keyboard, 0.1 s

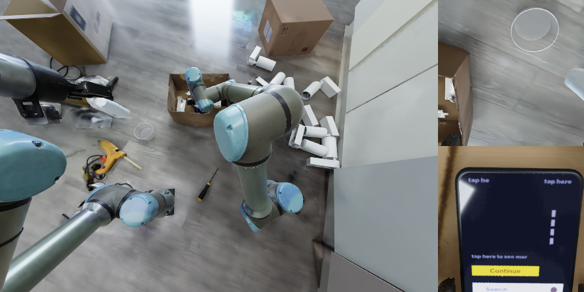R -116 757 540, -6 98 20, -96 0 -27, 87. L -382 348 268, -5 89 46, -100 -1 -9, 87. Camera 771, 4 96 29, 100 -4 0

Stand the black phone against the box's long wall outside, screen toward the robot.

R> x40
